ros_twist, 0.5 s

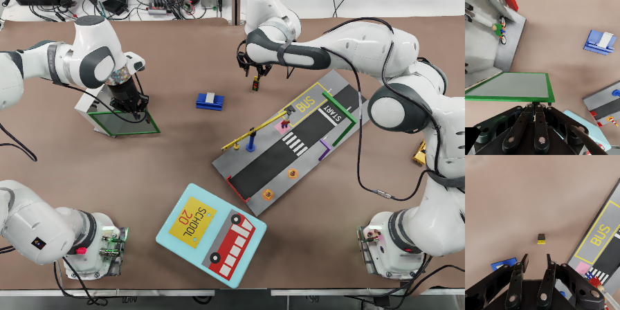R 587 -56 124, -7 2 -100, -38 -92 1, 43. L 376 359 190, -21 -2 -98, 8 -100 0, 0. Camera -80 21 1045, 34 1 -94, 0 -100 -1

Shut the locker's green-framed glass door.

right_twist: {linear: {x: 0.000, y: 0.000, z: 0.000}, angular: {x: 0.00, y: 0.00, z: 0.00}}
right_gripper: {position: 0.042}
left_twist: {linear: {x: 0.091, y: 0.020, z: -0.001}, angular: {x: 0.01, y: 0.00, z: 0.55}}
left_gripper: {position: 0.000}
